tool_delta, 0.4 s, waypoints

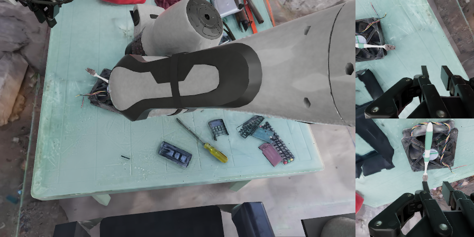R -111 546 396, -50 81 30, -51 0 -86, 29. L -309 504 512, 0 100 0, -90 0 44, 28. Camera 704, 6 90 43, 100 -7 0

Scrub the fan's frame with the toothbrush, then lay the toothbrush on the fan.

R498499502500499500501 L500500500500499501499
